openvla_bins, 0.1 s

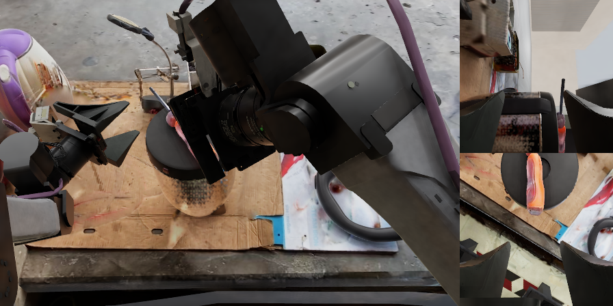R -5 -4 478, -36 -1 93, 83 -45 32, 66. L -196 -62 692, 47 -72 51, -3 -58 -81, 79. Camera 705, -1 -58 -81

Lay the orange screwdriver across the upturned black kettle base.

done
